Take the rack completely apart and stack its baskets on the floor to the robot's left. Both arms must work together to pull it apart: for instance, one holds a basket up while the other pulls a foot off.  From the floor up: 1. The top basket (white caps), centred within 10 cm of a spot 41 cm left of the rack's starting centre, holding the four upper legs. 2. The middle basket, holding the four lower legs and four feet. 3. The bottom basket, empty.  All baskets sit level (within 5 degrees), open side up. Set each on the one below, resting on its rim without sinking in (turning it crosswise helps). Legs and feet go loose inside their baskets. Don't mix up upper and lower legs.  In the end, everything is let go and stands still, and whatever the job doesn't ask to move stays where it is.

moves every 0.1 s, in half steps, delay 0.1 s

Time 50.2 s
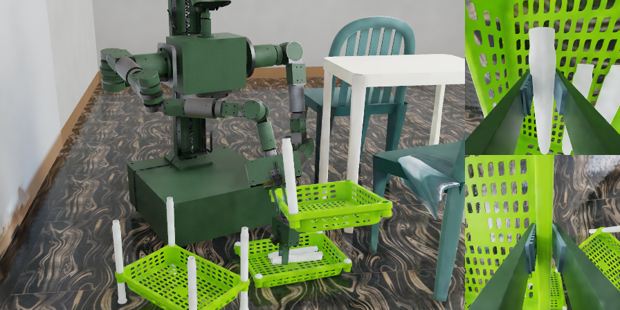C520 R537669598522588459402518488017e440601648 L551770690502598482469517594022e575682781

L518518512504502493490e504500502
L503502504
hold
hold
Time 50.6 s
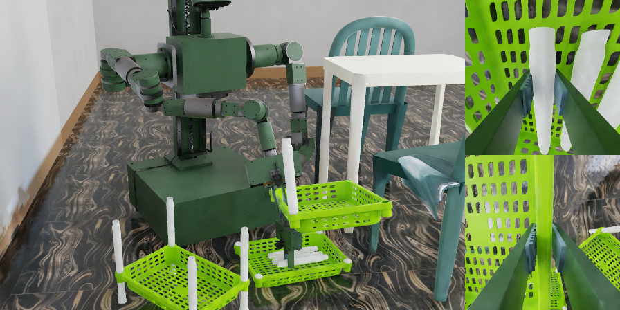C520 R537669598522588459402518488017e440600648 L553772692505599484470517594022e576682781

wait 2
R496498503502496501490e495498497
R487492511504490505490e486490492
R474486522509480509490e475480484
R460478535511470513490e463470480
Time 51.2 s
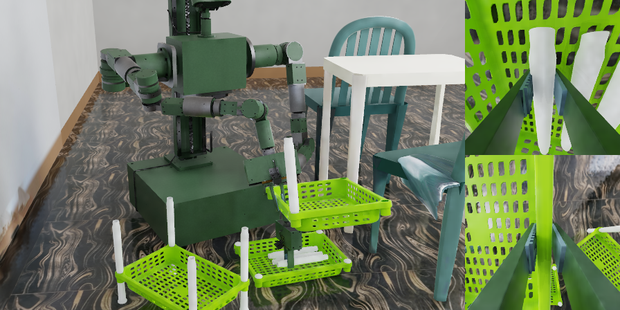C520 R534668601522591464403515480017e437598646 L553772692505599484470517594022e576682781

R445472547516462516490e452464476
R432466559520456518490e445456475
R419462570522450519490e438452475
R410458578524446518490e433450477
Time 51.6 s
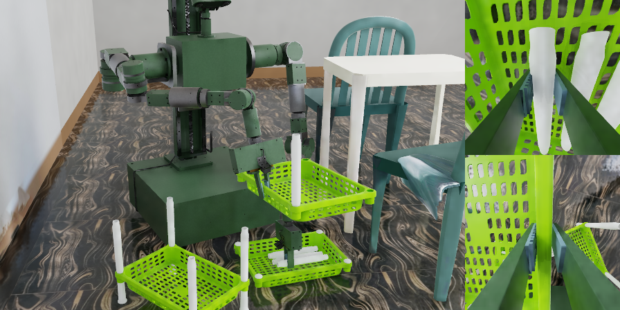C520 R521661614518597484414508450017e426590642 L553772692505599484470517594022e576682781

R402456583528446515490e431450481
R401454585527446513490e431452485
R404454584527448510490e435458490
R411454577528454506490e440462493
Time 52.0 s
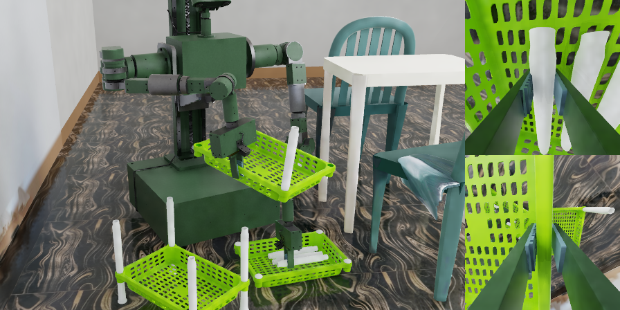C520 R500652633509599511440514421017e412580639 L553772692505599484470517594022e576682781

R424462564523464503490e450470496
R442470548517472502490e462478498
R466482529511484501490e479486500
R488494509504496500490e491496500
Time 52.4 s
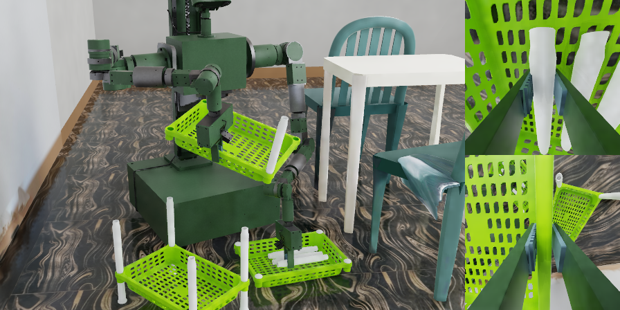C520 R488646644503597525457524413017e404575638 L553772692505599484470517594022e576682781

hold
hold
hold
hold
L500502500500500500520
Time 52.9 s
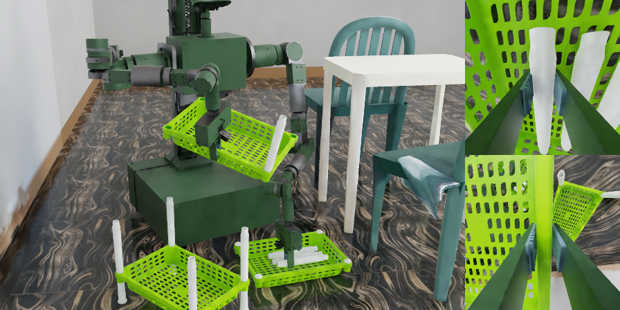C520 R487645644503597526458525413017e403575638 L553772692505599484470517594022e576682781

L500502500500500500520
L500500500500500500513
hold
hold
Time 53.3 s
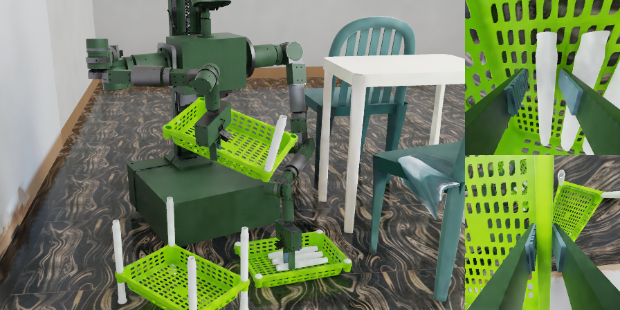C520 R487645644503597526458525413017e403575638 L553772692505599484470517594041e576682781

hold
L499454497499498502500
L498408495
L501398482497498510518
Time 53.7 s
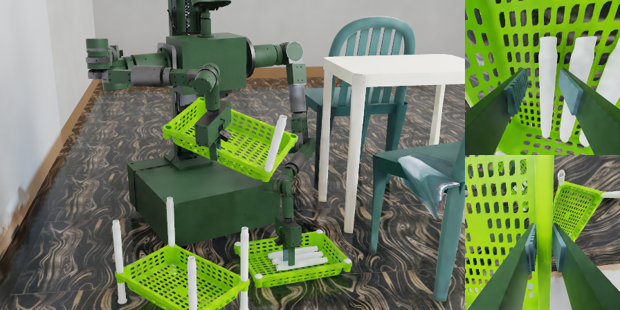C520 R487645644503597526458525413017e403575638 L553763691504599484470517594041e577682781

L502398471495498518518e506496497
L504404459496496525505e505492487
L498408449494494531500
L502408442493494533500
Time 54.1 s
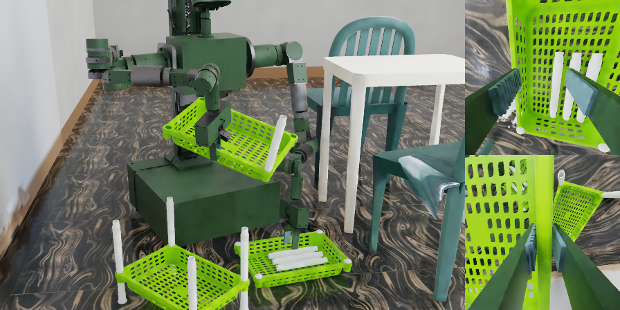C520 R487645644503597526458525413017e403575638 L553742683487597480464514592059e581679778

L502410442493494533500
L501408444493492533500
L499408443493494533500
L500406441493494535500
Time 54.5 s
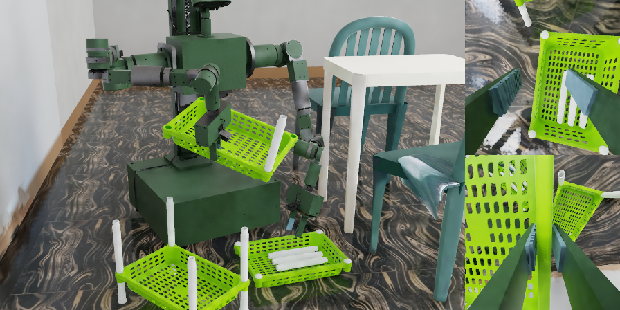C520 R487645644503597526458525413017e403575638 L553723671464590474457509590059e584674771

L500406441493494535500
L500406441493494533500
L502406442493494533500
L502408442493494535500
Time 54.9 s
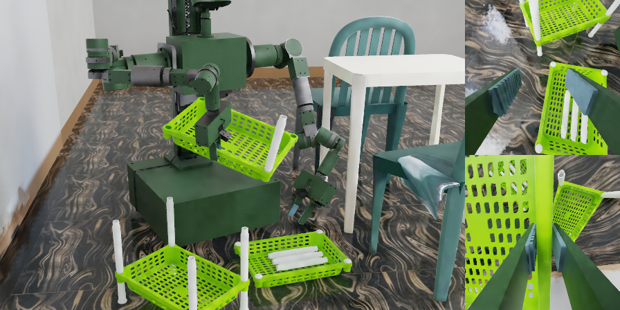C520 R487645644503597526458525413017e403575638 L554703659444577468451501587059e586667762

L501408444493494533500
L501406444493494533500
L500404441493494535500
L502408442493494533500
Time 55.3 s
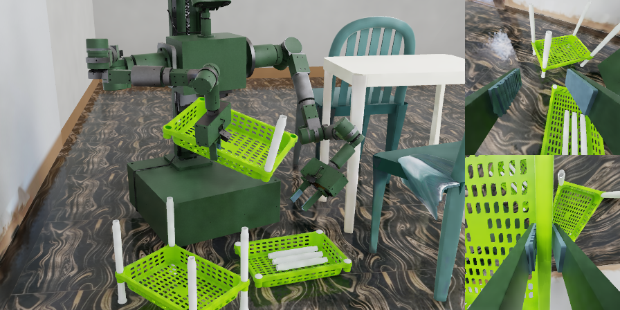C520 R487645644503597526458525413017e403575638 L554684647428558462448492585059e587658753

L501406444493494533500
L501406444493494533500
L501408444493494533500
L498400442493494535500
